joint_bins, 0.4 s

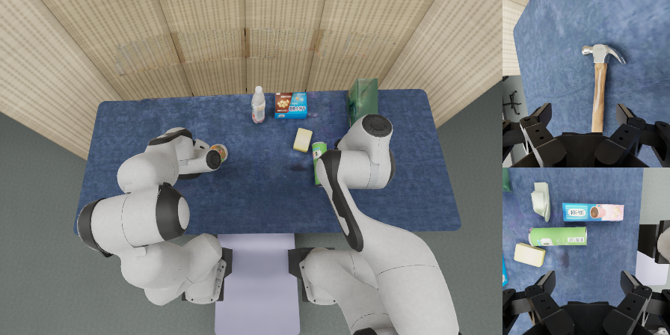R joints -1 -40 0 -153 0 113 45, 337 -255 325, 2 0 -100, -100 1 -2, 85. L joints 39 6 -32 -150 89 142 -101, 435 377 104, 24 61 -76, -21 -73 -65, 85. Camera 40 32 1200, 32 2 -95, 1 -100 -1

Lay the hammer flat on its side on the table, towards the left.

128 128 128 128 128 128 128 255 123 117 131 125 115 131 138 255
